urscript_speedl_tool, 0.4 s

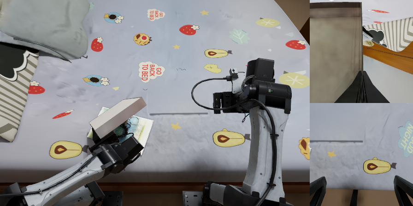R 260 555 359, -1 88 47, 100 -1 3, 98. L -232 665 309, -62 18 77, -78 2 -63, 2. Camera 869, 0 84 55, 100 0 0

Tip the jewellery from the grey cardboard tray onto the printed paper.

speedl(in_tool([0.000, 0.000, 0.000, 0.00, 0.00, 0.00]), a=5) # right
rq_move(0) # right
speedl(in_tool([0.000, 0.001, 0.000, 0.00, 0.01, 0.00]), a=5) # left
rq_move(255) # left
